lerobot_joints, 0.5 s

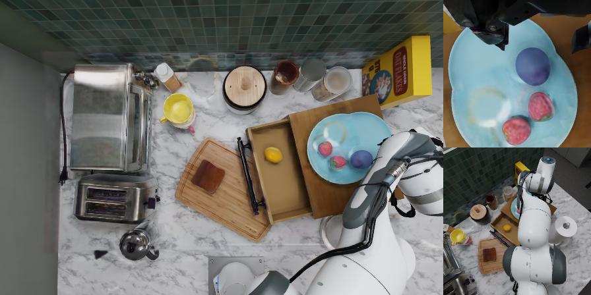R joints -10 28 -41 -89 18 110 -136, 493 -457 241, 0 0 -100, -100 9 0, 83. Camera 507 31 1070, 4 2 -100, -1 -100 -2
{"j1.pos": -10.0, "j2.pos": 27.5, "j3.pos": -40.6, "j4.pos": -89.1, "j5.pos": 18.3, "j6.pos": 109.8, "j7.pos": -136.2, "grip.pos": 100}

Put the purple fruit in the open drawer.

{"j1.pos": -8.0, "j2.pos": 28.1, "j3.pos": -39.6, "j4.pos": -97.2, "j5.pos": 19.4, "j6.pos": 118.2, "j7.pos": -136.1, "grip.pos": 100}
